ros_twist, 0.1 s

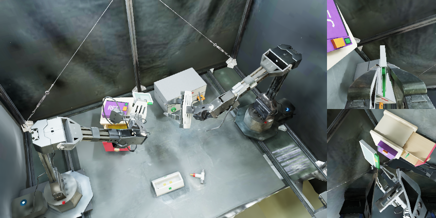R 124 -29 207, 68 55 -49, -72 35 -60, 30. L 209 68 207, 94 -24 -23, 13 -38 92, 10. Camera -480 242 1075, 56 -24 -80, -39 -92 0

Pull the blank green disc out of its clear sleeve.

right_twist: {linear: {x: 0.033, y: 0.024, z: 0.007}, angular: {x: -0.42, y: -0.23, z: 0.14}}
right_gripper: {position: 0.031}
left_twist: {linear: {x: 0.003, y: -0.001, z: -0.003}, angular: {x: 0.00, y: 0.00, z: 0.00}}
left_gripper: {position: 0.000}
